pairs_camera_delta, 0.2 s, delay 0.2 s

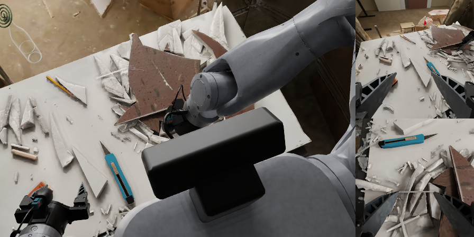R -13 57 909, -39 44 81, -31 -89 34, 73. L -250 156 777, -5 -43 90, 100 -6 2, 77. Camera 905, 0 -36 -93

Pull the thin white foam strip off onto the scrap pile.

R: position x=+2 y=+1 z=+3 rotation rx=-0.1 ry=+0.1 rz=-0.1 grip=+5 | L: position x=+0 y=+0 z=+0 grip=+1
